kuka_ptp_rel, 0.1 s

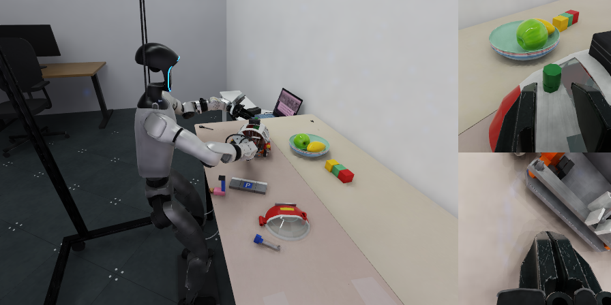R joints -68 -40 68 33 22 -12 44, 345 -15 24, 17 69 -70, 92 14 36, 0. L joints -45 49 -10 27 -37 17 -46, 420 167 136, 73 -65 -22, -67 -74 -1, 27. Camera 69 -845 587, 20 83 -53, 97 -23 0

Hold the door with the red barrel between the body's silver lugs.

L: PTP_REL {A1 0.74, A2 0.56, A3 0.40, A4 -0.71, A5 -0.40, A6 0.14, A7 -0.14}
L: GRIP(27.3)
